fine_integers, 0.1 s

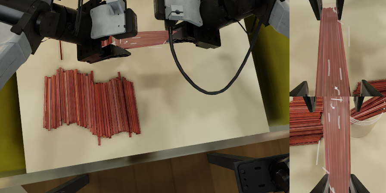R 325 -93 161, 4 63 -77, 100 -9 -2, 23. L 330 6 162, -6 -70 -71, -100 10 -1, 54. Camera 121 -3 729, 15 -2 -99, -16 -99 0
32466,-9318,16108,-19140,-17343,-6595,2338,32979,634,16163,16637,-18378,6909,5438

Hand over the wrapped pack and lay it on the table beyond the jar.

32466,-9318,16108,-19138,-17346,-6603,1818,33134,496,15597,16889,-18154,6659,4627
